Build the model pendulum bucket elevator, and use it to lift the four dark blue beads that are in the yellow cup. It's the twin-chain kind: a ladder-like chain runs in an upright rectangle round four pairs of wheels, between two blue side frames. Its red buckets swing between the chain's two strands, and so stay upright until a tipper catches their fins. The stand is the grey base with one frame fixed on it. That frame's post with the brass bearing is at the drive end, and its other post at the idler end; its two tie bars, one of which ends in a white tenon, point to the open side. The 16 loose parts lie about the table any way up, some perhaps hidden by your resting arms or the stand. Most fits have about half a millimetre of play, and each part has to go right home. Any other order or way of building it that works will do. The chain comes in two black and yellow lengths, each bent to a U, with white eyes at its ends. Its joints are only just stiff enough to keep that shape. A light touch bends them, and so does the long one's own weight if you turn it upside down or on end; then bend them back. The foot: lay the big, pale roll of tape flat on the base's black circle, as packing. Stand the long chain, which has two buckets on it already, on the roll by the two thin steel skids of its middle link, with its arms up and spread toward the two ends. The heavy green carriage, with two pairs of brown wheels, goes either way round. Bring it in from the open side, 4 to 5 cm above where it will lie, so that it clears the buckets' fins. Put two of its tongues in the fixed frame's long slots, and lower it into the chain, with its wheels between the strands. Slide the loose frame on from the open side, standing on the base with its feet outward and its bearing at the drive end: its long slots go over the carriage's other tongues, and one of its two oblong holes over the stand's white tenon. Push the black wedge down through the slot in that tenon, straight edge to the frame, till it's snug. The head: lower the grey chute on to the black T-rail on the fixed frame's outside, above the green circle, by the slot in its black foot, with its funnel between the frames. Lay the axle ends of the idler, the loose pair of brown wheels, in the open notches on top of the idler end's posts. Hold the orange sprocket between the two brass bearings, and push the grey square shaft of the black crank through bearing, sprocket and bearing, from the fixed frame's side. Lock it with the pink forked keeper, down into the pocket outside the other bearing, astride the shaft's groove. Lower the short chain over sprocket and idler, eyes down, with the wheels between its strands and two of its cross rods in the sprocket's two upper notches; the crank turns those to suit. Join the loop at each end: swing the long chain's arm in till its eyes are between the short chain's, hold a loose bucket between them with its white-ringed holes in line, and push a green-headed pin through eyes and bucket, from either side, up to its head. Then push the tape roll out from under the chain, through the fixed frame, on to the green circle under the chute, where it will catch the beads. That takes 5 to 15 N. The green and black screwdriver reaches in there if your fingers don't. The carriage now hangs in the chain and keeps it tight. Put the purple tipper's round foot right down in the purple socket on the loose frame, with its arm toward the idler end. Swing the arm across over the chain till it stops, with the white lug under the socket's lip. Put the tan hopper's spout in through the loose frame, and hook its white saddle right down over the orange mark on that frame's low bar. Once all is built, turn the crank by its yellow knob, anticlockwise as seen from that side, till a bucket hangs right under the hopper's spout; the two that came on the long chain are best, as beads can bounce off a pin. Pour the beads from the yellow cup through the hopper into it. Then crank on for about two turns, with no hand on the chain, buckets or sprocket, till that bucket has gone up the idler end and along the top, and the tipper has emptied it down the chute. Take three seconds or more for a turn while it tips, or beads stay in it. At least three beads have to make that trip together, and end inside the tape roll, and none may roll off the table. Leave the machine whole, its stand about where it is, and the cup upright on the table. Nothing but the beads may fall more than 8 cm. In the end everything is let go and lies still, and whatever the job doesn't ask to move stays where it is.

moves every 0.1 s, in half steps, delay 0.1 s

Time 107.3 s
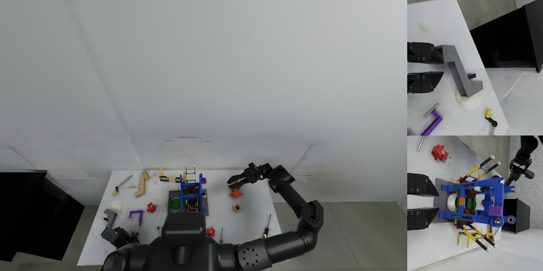C548 R549754376419557487484500599020e618698300 L377787316438570535550500587015e425734205

L505520489498490499500
L503514492500490500500
L501512496500488500500e477510509
L502512494500488500500e462508511
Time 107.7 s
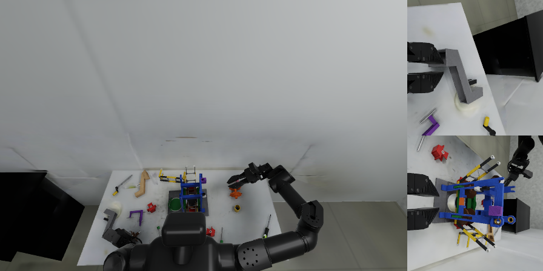C548 R549754376419557487484500599020e618698300 L377789314435570530542500591015e422735205

L504512498500494500500
L503508499
Le489500502
Le487498501
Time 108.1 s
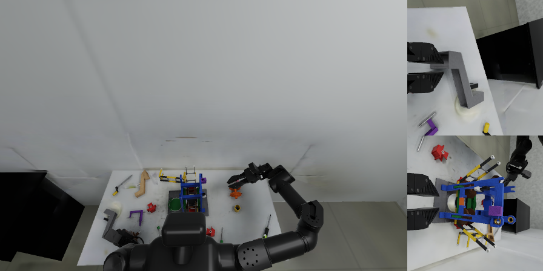C548 R549754376419557487484500599020e618698300 L377791313434570527538500592015e418736207

hold
hold
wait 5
L491512503
L480522508
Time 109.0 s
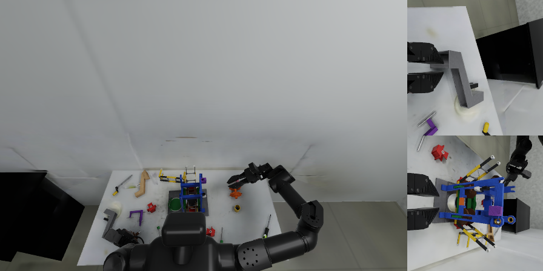C548 R549754376419557487484500599020e618698300 L377792313434570527538500592015e416736207

L482512510e455502514
L482508510e445498514
L486516507
L485518505
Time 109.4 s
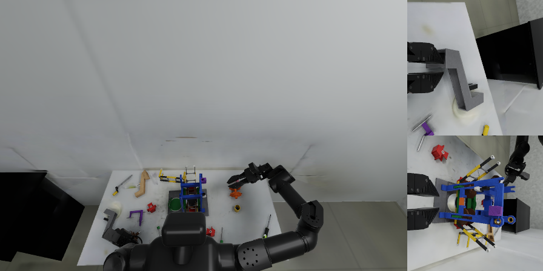C548 R549754376419557487484500599020e618698300 L374795315434570527538500592015e410737209

L490506508e475502510
L490502508e469500511
L494506506
L492510502
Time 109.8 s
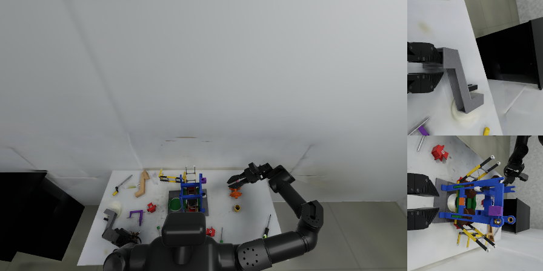C548 R549754376419557487484500599020e618698300 L372797316434570527538500592015e406737211

L491508506
L489506510
L489504510
L494500506e487502506
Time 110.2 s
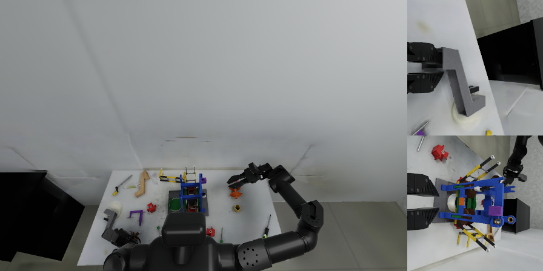C548 R549754376419557487484500599020e618698300 L370799316434570526538501592015e405737211

L497496505e488500504
hold
hold
hold
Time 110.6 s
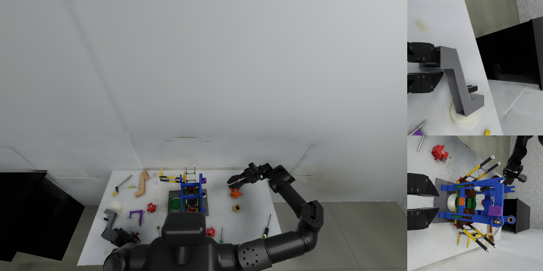C548 R549754376419557487484500599020e618698300 L370799316434570527538500592015e403737212

L500500500500498500486
L500500500500498500486
L501500503502500501491
hold
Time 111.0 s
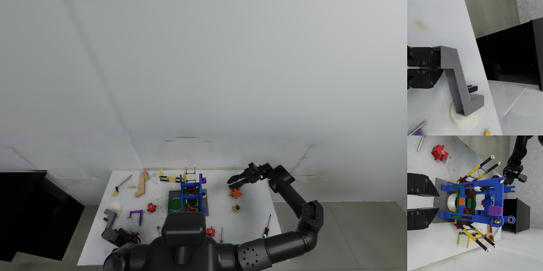C548 R549754376419557487484500599020e618698300 L370799316434570527538500593003e404737212

hold
hold
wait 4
L500474500
L500450500
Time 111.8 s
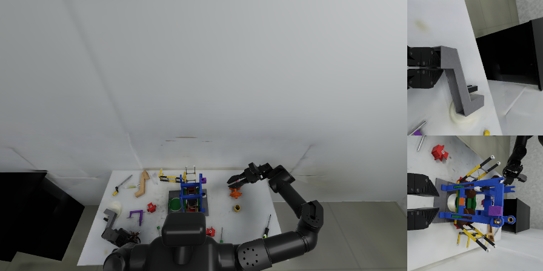C548 R549754376419557487484500599020e618698300 L370799316434570527538500593003e403737212

L502432508498508503498
L507432514495514504498
L513448523494526506498
L519464529493534507498e465458499
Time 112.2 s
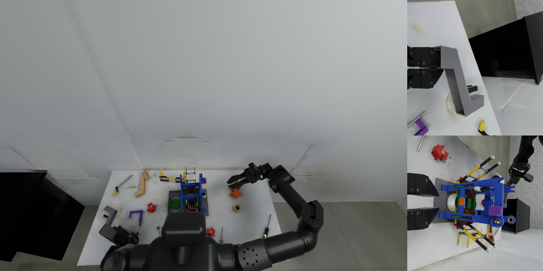C548 R549754376419557487484500599020e618698300 L372788318435570530544502590003e398732212

L523478527490538508498e465460503
L523478530490538508498
L523480530489538510498
L522480531492538509498
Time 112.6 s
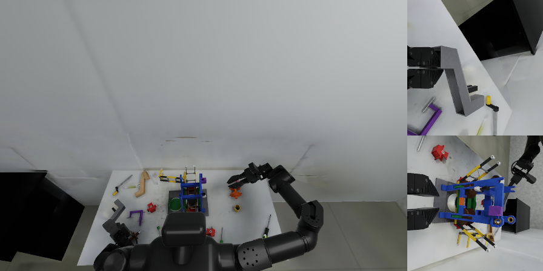C548 R549754376419557487484500599020e618698300 L377784324442570541566510575003e390724213

L523482530490538508498
L523482530489538510498
L524478533492538509498
L525480531490538508498
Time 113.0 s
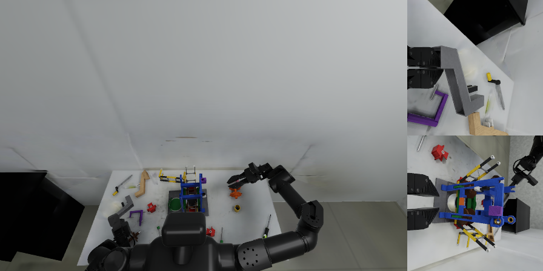C548 R549754376419557487484500599020e618698300 L382782330450571550581517556003e381717217

L522480531490538508498
L523480534492538509498
L521480533492536509498
L522482531492536509498
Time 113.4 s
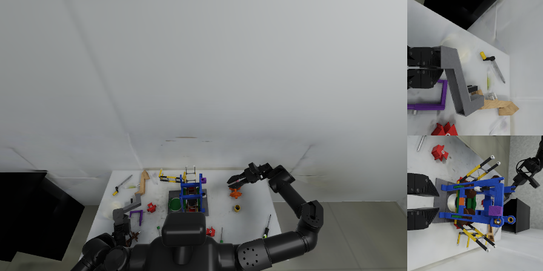C548 R549754376419557487484500599020e618698300 L388779336462573557592524531003e373710223

L522480531491538511498
L525480528491538511498
L524474525492538512498e474492540
L527474520494536513498
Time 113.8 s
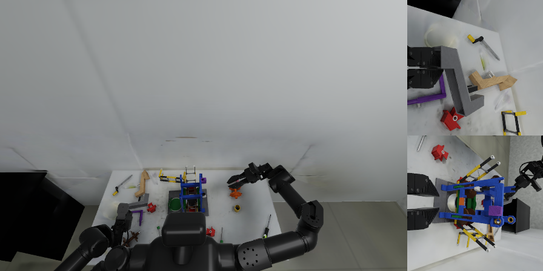C548 R549754376419557487484500599020e618698300 L394776341474576560595530504003e366706232

L529468521496536514498
L534468518495536516498
L535466516495536516498
L536468514495538516498
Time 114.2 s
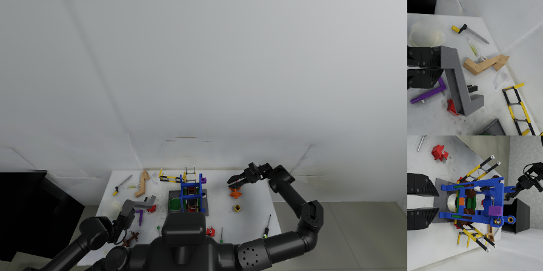C548 R549754376419557487484500599020e618698300 L401771344484578560589538474003e361704242

L532468516495538516498
L535468516496536514498
L534466518496536514498
L533468515495536516498
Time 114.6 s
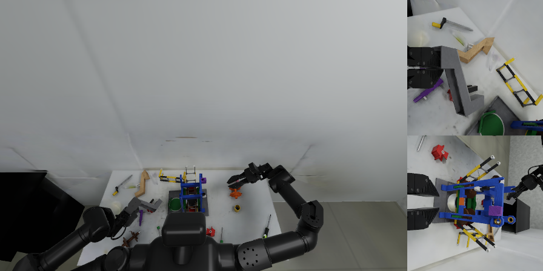C548 R549754376419557487484500599020e618698300 L408767346492581558575543450003e357702254

L532468516497536515498
L535468516496536514498
L520476513499520509498
L506486509502506504498
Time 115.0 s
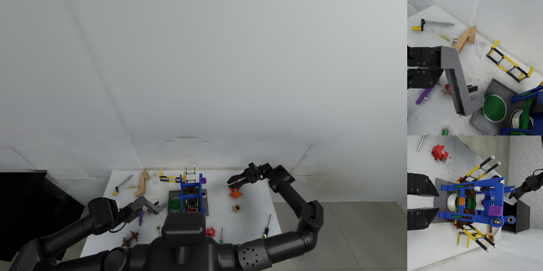C548 R549754376419557487484500599020e618698300 L415762347499583555557546432003e355700267

L498496503
L499496504
L501496503
L501498503
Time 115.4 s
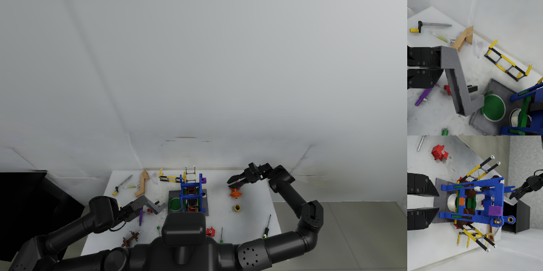C548 R549754376419557487484500599020e618698300 L415761348499583556555547431003e355700269

L499498502
hold
L515490503497516505498
L529480507495530511498
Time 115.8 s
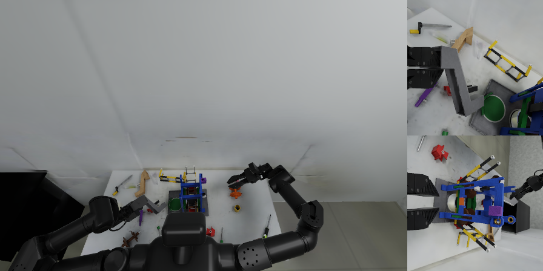C548 R549754376419557487484500599020e618698300 L416761348499583555553547430003e355700271

L537472513496536514498
L536472511493536514498
L536472511493536514498
L537472510494536513498
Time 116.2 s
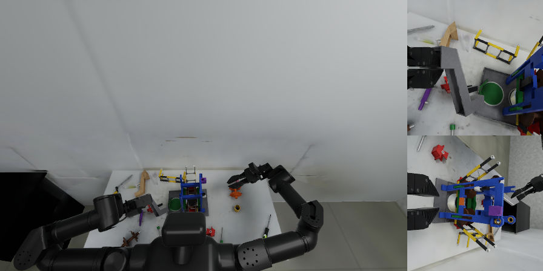C548 R549754376419557487484500599020e618698300 L423756350504587550530547417003e355697282

L537476505494536513498
L538482501491536513498
L538486496488536514498
L537486498488538514498
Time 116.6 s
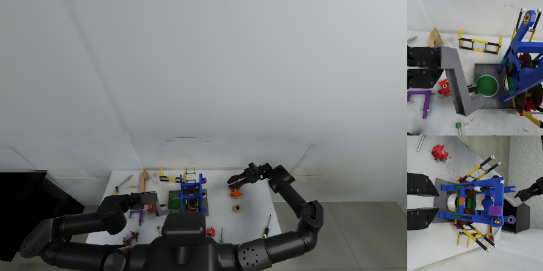C548 R549754376419557487484500599020e618698300 L430750352508589545504545411003e357695289

L535484501490536515498
L532482506490534515498
L533478508491536513498
L531478511491534513498
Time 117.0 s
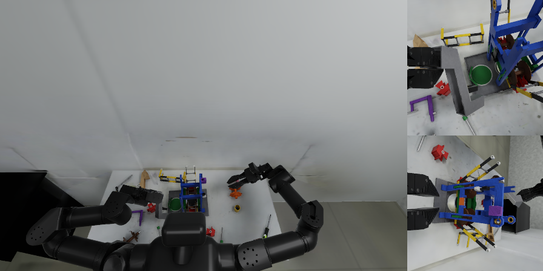C548 R549754376419557487484500599020e618698300 L437746353510593536475538411003e359692297

L534478513495534516498e523460541
L538478515499534516498e528456545
L539478516501534517498
L543478519504532519498
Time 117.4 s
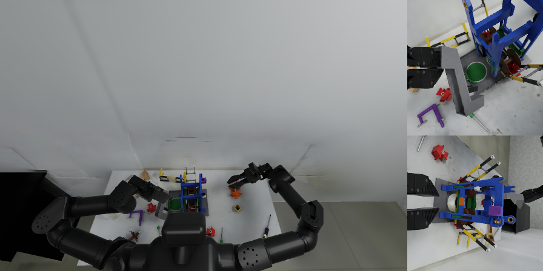C548 R549754376419557487484500599020e618698300 L444742354508595532453532418003e363686304

L545480520507532519498
L546482521508532520498
L545482520508532520498
L546482518508532520498
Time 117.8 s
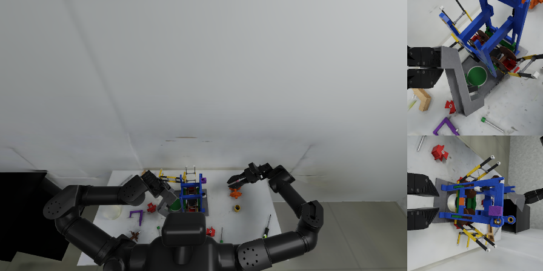C548 R549754376419557487484500599020e618698300 L455737359503594535428526436003e373677315

L546482521507532519498
L546482521507532519498
L545482522508532520498
L545482522508532520498e555458522
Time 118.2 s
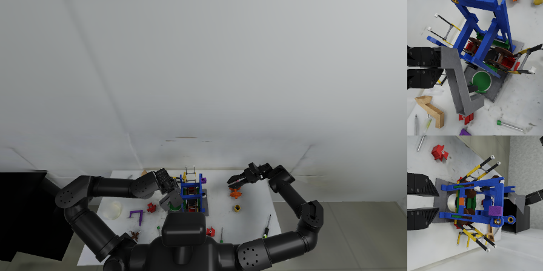C548 R549754376419557487484500599020e618698300 L465733362499592540412519456003e383670323

L545482522508532520498e556456517
L545480522510532518498
L546484521510530518498
L543490519509524515498
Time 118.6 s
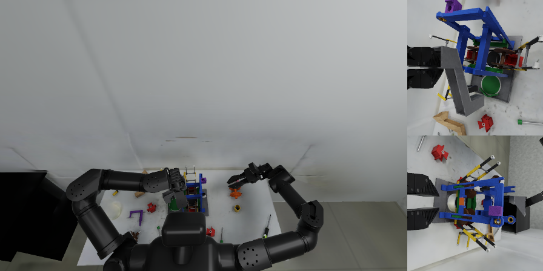C548 R549754376419557487484500599020e618698300 L474730366497589546402508480003e393663327

L533492515506518513498
L522504510503510507498
L516512508
L514516504501502503498e519490503
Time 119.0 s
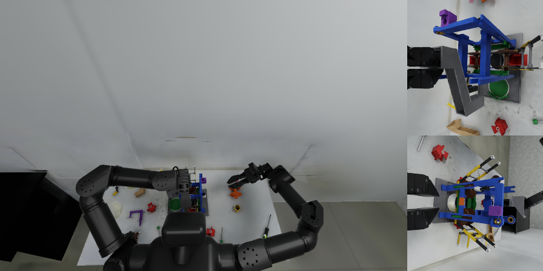C548 R549754376419557487484500599020e618698300 L481729369497587550400502491003e400661330

L512516503e519490503
L508510503
L508510503
L508510503500502500498
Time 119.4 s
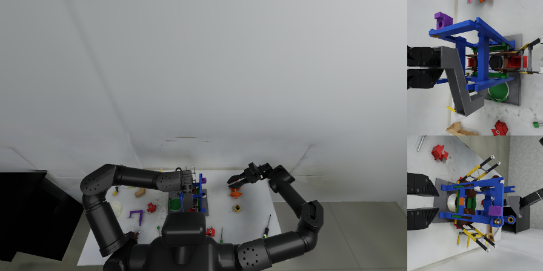C548 R549754376419557487484500599020e618698300 L484732369497586550400501492003e404660331

L508512503
L505510503
L503508502
L501504503
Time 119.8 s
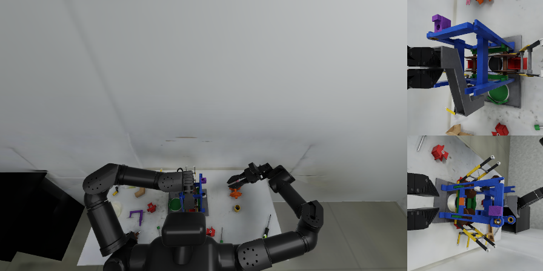C548 R549754376419557487484500599020e618698300 L485733369497586550400501493003e406660331

L499504502
L499504502
L499504502
hold
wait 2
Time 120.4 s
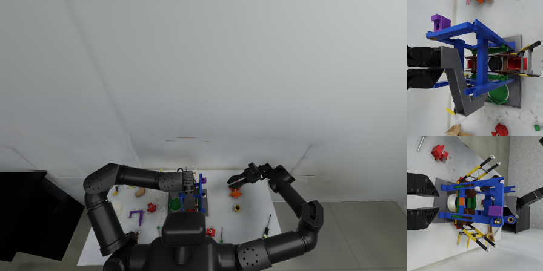C548 R549754376419557487484500599020e618698300 L485733369497586550400501493003e406660332

hold
L499502502
L497504501502500501498
L497508501
L498512499
L500514500
L501514498
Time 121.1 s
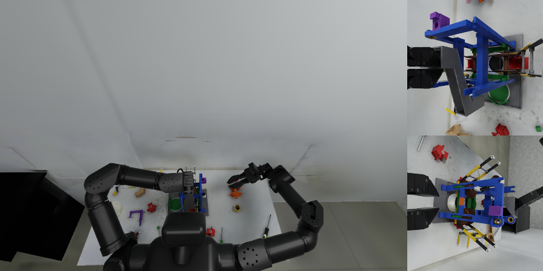C548 R549754376419557487484500599020e618698300 L485735370497586551400500493003e406661332

L498510499
L500510500
L500510500
L500512500
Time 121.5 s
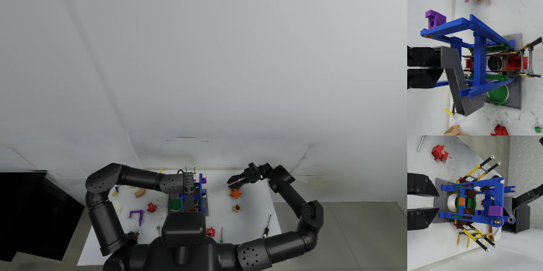C548 R549754376419557487484500599020e618698300 L485737370497586551400500493003e406661333

L500508500
L500510500
L500512500
L500514500
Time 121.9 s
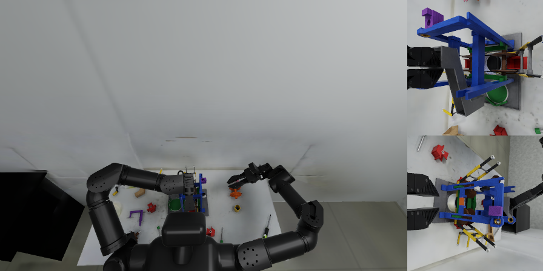C548 R549754376419557487484500599020e618698300 L485739370496586551400500493003e407662333

L500508500
L500508500
L500510500
L500514500
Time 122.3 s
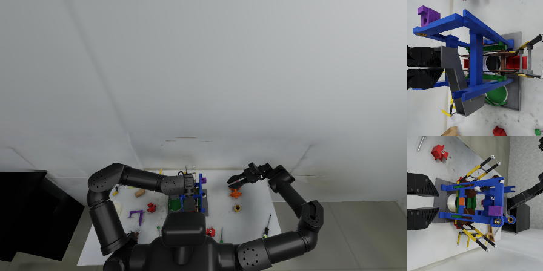C548 R549754376419557487484500599020e618698300 L485741370496586551400500493003e407663334

L500508500
L500508500
L500510500
L500514500
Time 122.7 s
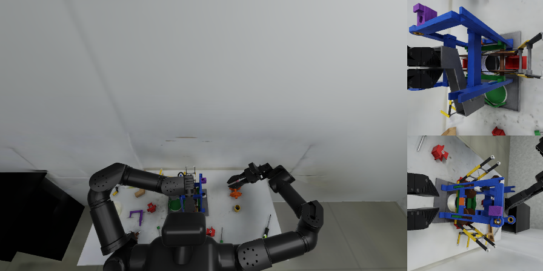C548 R549754376419557487484500599020e618698300 L485743370496586551400500493003e407663334

L500508500
L500508500
L500510500
L500516500
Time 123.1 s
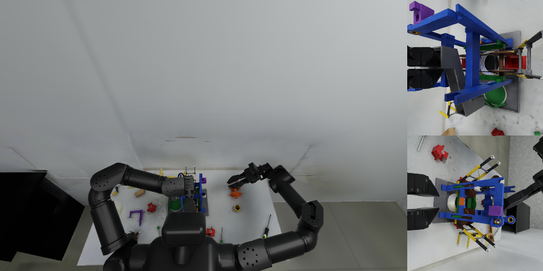C548 R549754376419557487484500599020e618698300 L485744370496586551400500493003e408664334

L500500500
L500500500
L500500500
hold
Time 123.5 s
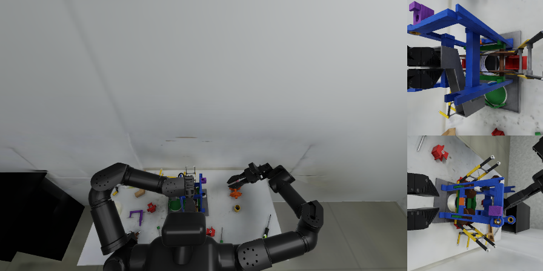C548 R549754376419557487484500599020e618698300 L485745370496586551400500493003e408664335

hold
L501500498500500500514
L501500498500500500512
L499500497500500500510
hold
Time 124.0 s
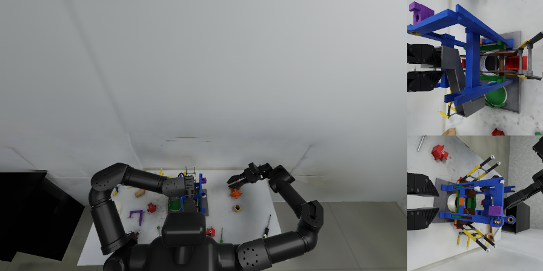C548 R549754376419557487484500599020e618698300 L485745370496586551400500493010e408664335

hold
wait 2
L499480490
L502460479
L505446474
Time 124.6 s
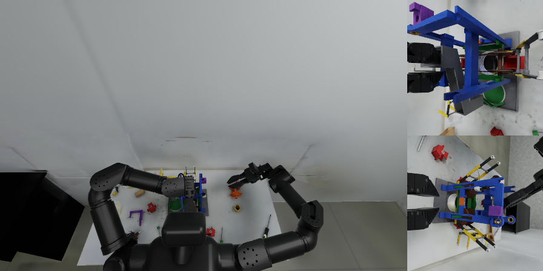C548 R549754376419557487484500599020e618698300 L485743368496586550400500492013e407663334

L504448472
L502468482
L501486496
hold
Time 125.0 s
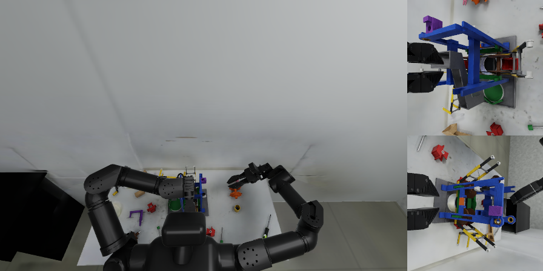C548 R549754376419557487484500599020e618698300 L486735364497586551400501493013e406660332

hold
hold
L469502499497498493540
L442506498494494487540
L430512497494492484539
